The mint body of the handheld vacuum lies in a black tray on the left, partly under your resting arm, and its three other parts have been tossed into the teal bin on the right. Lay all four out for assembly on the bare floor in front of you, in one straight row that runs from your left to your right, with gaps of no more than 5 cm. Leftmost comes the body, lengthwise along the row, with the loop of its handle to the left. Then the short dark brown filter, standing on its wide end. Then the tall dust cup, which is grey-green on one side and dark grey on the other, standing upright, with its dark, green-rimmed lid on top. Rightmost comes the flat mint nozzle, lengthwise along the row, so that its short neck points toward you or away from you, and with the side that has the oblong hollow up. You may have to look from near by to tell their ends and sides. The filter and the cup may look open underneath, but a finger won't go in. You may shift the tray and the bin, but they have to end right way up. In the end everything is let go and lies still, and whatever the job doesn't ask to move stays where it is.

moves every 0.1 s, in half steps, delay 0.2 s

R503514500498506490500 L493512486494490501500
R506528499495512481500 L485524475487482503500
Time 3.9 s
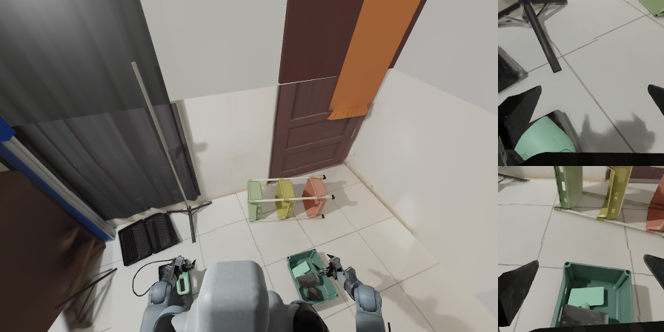C546 R599792355465557574589498545102e597741213 L407833372520559579597498477102e405772224

R498538499493516474500 L484532463483476502500
R496542499491518470500 L482534462483472502500
R493542499491518470500 L480536458482470500500
R493542499493516471500 L480536458480470499500e526504490
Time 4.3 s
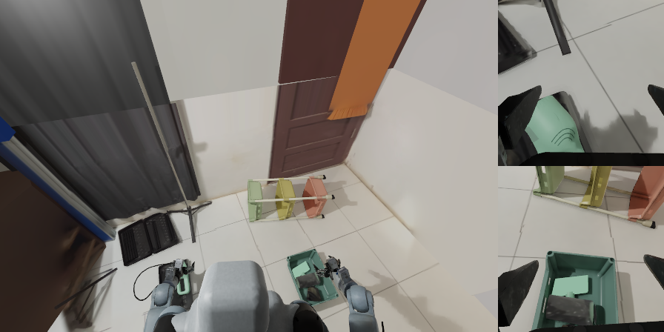C546 R603800355486566574592482534102e594742211 L403839366506567574600498494102e411774222

R492542501493516471500e503504505 L479534459480472499500e517502496
R492544501493518471500e509512515 L483536458480474499500
R488544498490516471500 L482538459481472498500
R490546497489516473500 L482536462481472498500e424476507
